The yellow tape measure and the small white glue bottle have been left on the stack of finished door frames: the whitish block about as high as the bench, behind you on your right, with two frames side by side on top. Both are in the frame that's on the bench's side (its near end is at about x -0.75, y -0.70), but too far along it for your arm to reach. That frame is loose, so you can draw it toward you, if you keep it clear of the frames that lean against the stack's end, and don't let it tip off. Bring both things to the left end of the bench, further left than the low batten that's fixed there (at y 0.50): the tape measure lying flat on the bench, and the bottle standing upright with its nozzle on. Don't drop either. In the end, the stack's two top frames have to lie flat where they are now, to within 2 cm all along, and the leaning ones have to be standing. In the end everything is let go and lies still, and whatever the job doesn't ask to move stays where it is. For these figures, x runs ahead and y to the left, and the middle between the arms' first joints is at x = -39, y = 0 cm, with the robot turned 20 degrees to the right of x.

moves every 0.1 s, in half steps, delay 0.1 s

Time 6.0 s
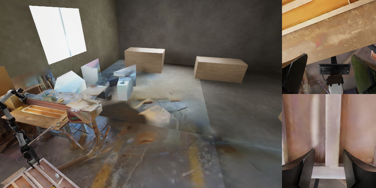C530 R186893506555577468447502415053 L017817741531590530579494439087

hold
hold
hold
hold
R498500501500500500460
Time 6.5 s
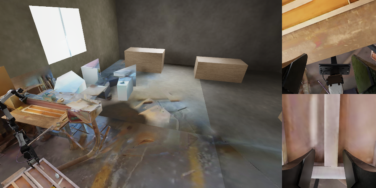C530 R186893506555577468447502415053 L017817741531590530579494439087

R498500501500500500460
R500500504501500502474
R502498508503500501486
R502498508503498501486
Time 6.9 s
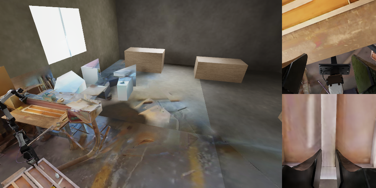C530 R185893505555576467447502415024 L017817741531590530579494439087

R501500506503498501486
R510472522503502501490
R520446537503504501490
R529440557503510501490
R542432580503514501490
R541432574500512500490
R514432577499510498490
